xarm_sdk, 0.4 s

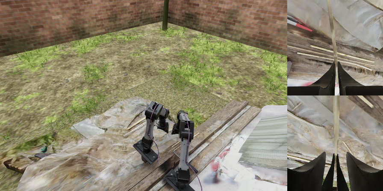R 318 159 117, -4 8 -100, -86 -51 0, 35. L 289 210 96, 7 -12 -99, 87 49 0, 4. Camera -523 -376 1310, 52 59 -62, 75 -66 0
right.set_servo_cartesian([318.3, 159.0, 116.8, -179.8, 5.2, -59.5])
right.set_gripper_position(345)
left.set_servo_cartesian([289.3, 210.1, 96.4, -179.8, 8.1, 119.6])
left.set_gripper_position(35)

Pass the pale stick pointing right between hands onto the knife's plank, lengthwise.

right.set_servo_cartesian([313.0, 160.7, 86.9, -180.6, 3.6, -60.6])
right.set_gripper_position(337)
left.set_servo_cartesian([290.2, 210.3, 96.9, -179.9, 8.1, 119.6])
left.set_gripper_position(0)
